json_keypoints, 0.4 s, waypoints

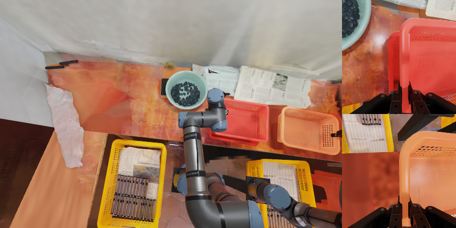R 373 -585 243, 1 29 -96, 7 95 29, 12. L 422 104 222, -1 -28 -96, -5 -96 28, 13. Camera 120 356 1231, 27 3 -96, 12 -99 0
{"right": {"points": [371.8, -619.8, 358.1, 372.1, -599.8, 238.7, 374.3, -569.3, 248.1]}, "left": {"points": [423.7, 137.2, 337.4, 421.2, 88.0, 226.8, 422.9, 119.5, 217.6]}}

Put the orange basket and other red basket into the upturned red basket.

{"right": {"points": [371.9, -619.9, 358.1, 372.5, -594.1, 240.5, 373.9, -575.0, 246.4]}, "left": {"points": [422.9, 130.3, 336.5, 419.6, 87.3, 224.0, 421.0, 106.7, 218.4]}}
